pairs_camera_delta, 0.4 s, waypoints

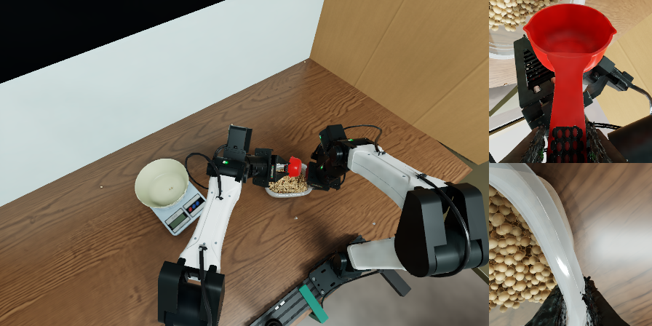R 221 72 749, -19 42 89, 96 27 7, 12. L 117 15 657, 84 4 54, 8 -100 -5, 21. Camera 771, 1 -45 -89

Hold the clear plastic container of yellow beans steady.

R: rotation rx=+0.0 ry=+0.4 rz=+0.0 grip=-9 | L: position x=+15 y=+34 z=+22 rotation rx=-3.2 ry=-2.2 rz=-4.6 grip=-21
